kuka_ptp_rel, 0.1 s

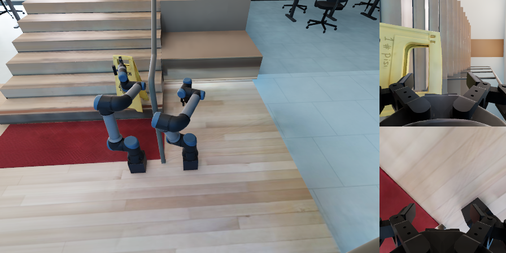R joints -204 -116 117 -90 -90 18, 329 -245 456, -2 1 -100, -66 -75 0, 85. L joints -190 -84 98 -194 -68 -90, 679 358 758, 98 21 0, 0 0 100, 85. Camera -1159 -170 1700, 70 -5 -71, -7 -100 0

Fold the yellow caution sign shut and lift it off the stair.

L: PTP_REL {A1 0.16, A2 0.55, A3 -0.47, A4 -0.08, A5 -0.17, A6 -0.01}
